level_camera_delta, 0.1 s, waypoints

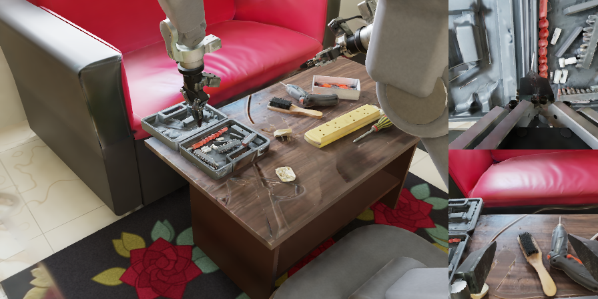R 250 515 1124, -60 58 55, 67 -1 74, 88. L -71 649 995, 7 100 5, 64 -1 -77, 1. Camera 705, 0 59 80, 100 0 0

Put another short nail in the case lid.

L462499528500498502499
